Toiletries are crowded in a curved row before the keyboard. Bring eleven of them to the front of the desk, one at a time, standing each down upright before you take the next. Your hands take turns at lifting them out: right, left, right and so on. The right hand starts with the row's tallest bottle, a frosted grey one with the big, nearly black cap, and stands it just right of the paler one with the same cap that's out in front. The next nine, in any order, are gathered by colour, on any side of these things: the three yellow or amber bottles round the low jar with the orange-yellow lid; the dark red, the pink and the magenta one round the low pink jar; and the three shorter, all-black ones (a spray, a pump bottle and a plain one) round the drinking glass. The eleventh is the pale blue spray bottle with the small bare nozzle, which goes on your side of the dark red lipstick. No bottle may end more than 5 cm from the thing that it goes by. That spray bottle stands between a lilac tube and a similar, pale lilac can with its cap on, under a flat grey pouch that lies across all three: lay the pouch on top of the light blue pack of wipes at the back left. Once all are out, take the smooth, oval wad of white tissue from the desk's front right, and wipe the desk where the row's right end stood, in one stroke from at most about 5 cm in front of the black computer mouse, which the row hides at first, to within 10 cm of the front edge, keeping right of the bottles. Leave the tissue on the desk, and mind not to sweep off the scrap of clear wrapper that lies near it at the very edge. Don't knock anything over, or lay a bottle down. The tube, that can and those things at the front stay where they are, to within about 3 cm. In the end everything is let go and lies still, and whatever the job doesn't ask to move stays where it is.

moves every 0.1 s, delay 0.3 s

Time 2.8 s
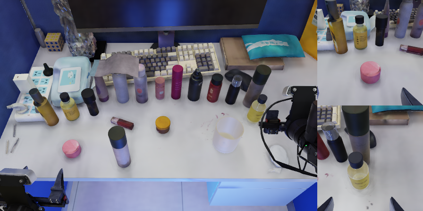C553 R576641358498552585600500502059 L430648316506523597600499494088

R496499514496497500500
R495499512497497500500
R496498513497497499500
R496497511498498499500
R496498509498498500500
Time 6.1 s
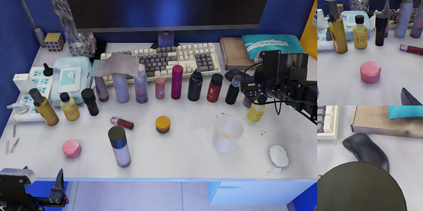C553 R571652390493565576599499511059 L430648316506523597600499494088

R501499501501501500460
R502486501501501500460
R502474502501500500460
R503458502501498500490
R503445503503496500490
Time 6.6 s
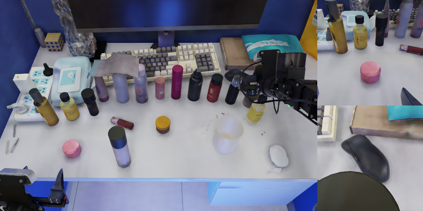C553 R571651390493566575599499510042 L430648316506523597600499494088

R501443501504495500490
R500450498503495500490
R499470497502496500490
R499484498502498500490
R500490500
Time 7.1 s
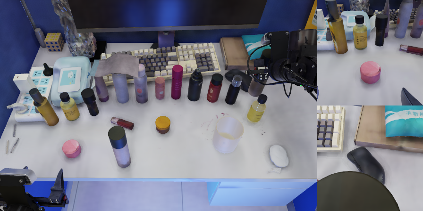C553 R572633390489566575599499515042 L430648316506523597600499494088

R500490501
R500489502503499500490
R500489502503499500490
R500490502503500500490
R500492502
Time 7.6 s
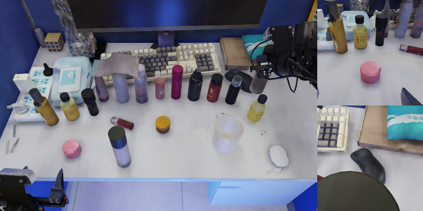C553 R571632390488566574599499516042 L430648316506523597600499494088

R501495502
R501498501
hold
hold
hold
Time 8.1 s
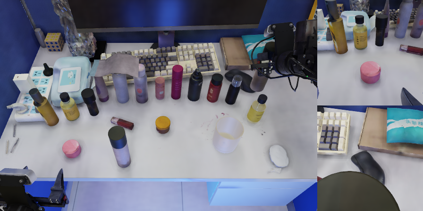C553 R571630390488565575599498517042 L430648316506523597600499494088

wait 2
R497489496500498500490
R493477493500496500490
R485471486500494501490
R478472482500493501490
R471484477498492500490
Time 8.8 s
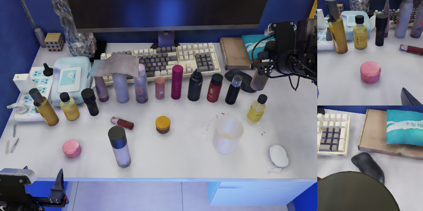C553 R571625389487564576598498518042 L430648316506523597600499494088

R468492476498492500490
R468500475498492500490
R468505476498493500490
R467507477499493500490
R468506479500493500490
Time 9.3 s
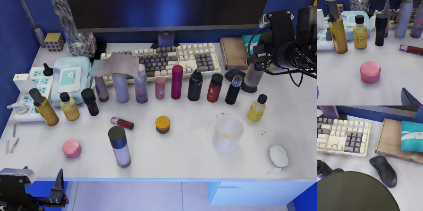C553 R559617380479563575596499528042 L430648316506523597600499494088

R469506480500493500490
R470507481500493500490
R469509480500493500490
R469511480500494500490
R469511481500494500490
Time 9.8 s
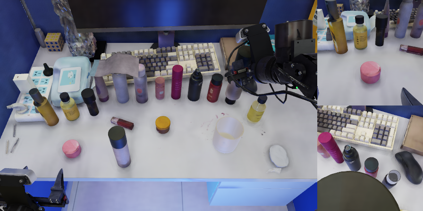C553 R543619369470564571592499540042 L430648316506523597600499494088

R469511481500494500490
R470511481500494500490
R470511481500494500490
R470512481499494500490
R469513481499494500490
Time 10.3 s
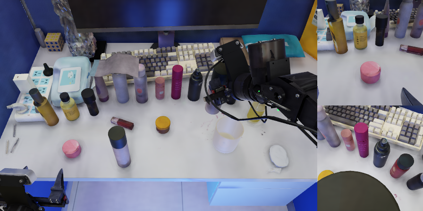C553 R528624358462564567587499550042 L430648316506523597600499494088

R469513481500494500490
R469513481500494500490
R470513481500494500490
R470513482500495500490
R470514482500495500490
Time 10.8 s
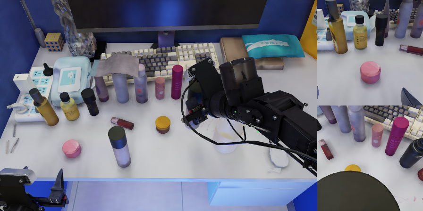C553 R514629348455564562580499560042 L430648316506523597600499494088

R470515482500495500490
R470517482499495499490
R470518482499496499490
R471520482499496499490
R471521483499496499490
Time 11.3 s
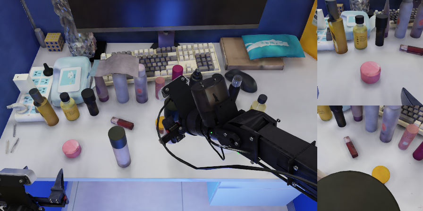C553 R499634339448563558574498568042 L430648316506523597600499494088

R472523484499497499490
R473525484500497499490
R480529488
R487531493
R495526499
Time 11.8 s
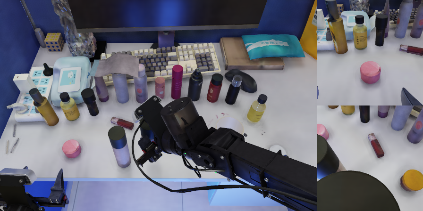C553 R485642330444563554568498573042 L430648316506523597600499494088

R498520501
R499512502
R499508501
R500506500499501499516
R500506500499501499516
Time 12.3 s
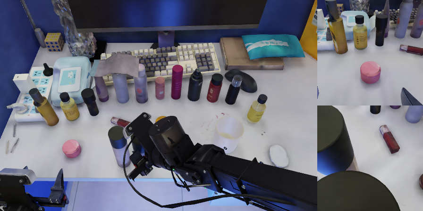C553 R482651328444563554568498574042 L430648316506523597600499494088

R501506500499500499513
R502509498
R505503495498500498500
R508495493
R512485490
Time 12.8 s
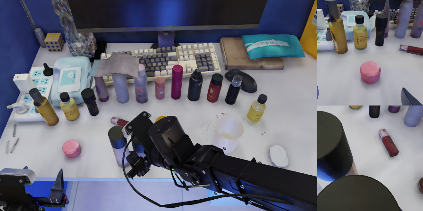C553 R481650329443562555568498573056 L430648316506523597600499494088

R513478488
R513481488
R512485489498500498500
R507493493
R503499496
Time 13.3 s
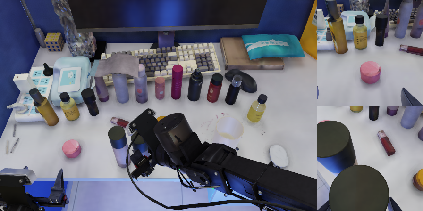C553 R486641325443562554568498573056 L430648316506523597600499494088

R502503498
R502502498
R502502498
R502502498
R501502499
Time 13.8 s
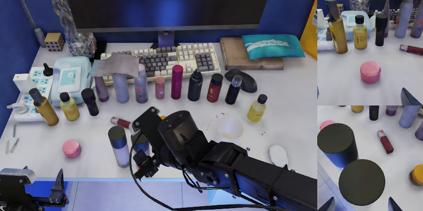C553 R487640324444563554568498573056 L430648316506523597600499494088

hold
hold
R510501500 L505494507
R519501500499501499500 L511489513499501500500
R529501501499502499500 L516478520500501500492
R534503502499502498500 L517472524501500499492
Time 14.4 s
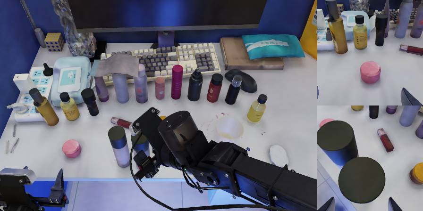C553 R488640324444563553568498573056 L431649317506525597600499494088

R535504505498501498500 L518472526501500499479
R534504508498501498500 L518474525501500499483
R533504512498501497495 L520476525500500499480
R531504515498501497495 L521477525499500500488
R529504518498501497500 L521478524498501500494
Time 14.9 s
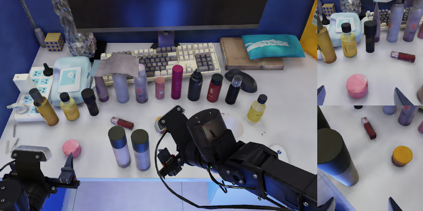C553 R504640326448565555572499569056 L440640327509529595600500491066

R527502520498501498500 L521480524498501499500
R526502522498502498500 L522484524497501500500
R526504522497502497500 L524487523496501500500
R524504523497502497500 L525490523496502500500
R524504524497501498500 L525492523496502500500
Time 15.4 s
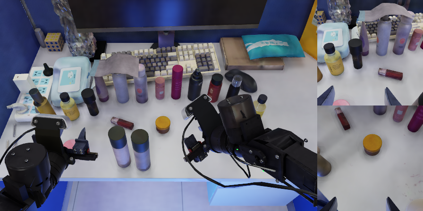C553 R519641335454569556576499565052 L451631339511533594599500489054

R524504524497501498500 L526495524496501501500
R524504525497502498500 L527497523496501500500
R522504525496502498500 L527500523496502500500
R522504525496502498500 L527501522496502500500
R523504524496501498500 L528503521496502501500
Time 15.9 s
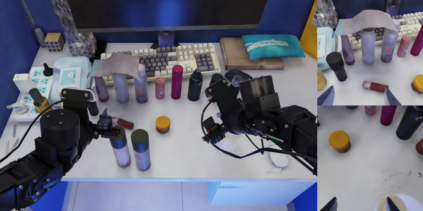C553 R532642348460573556580498560052 L464628350513539591599500486054

R523504524497501498500 L529504521496502501500
R523505525497502498500 L528505521496501501500
R522505525497502498500 L528505521496501500500
R522505525496501499500 L528506520496501500500
R522505525496501499500 L528507520496502501500
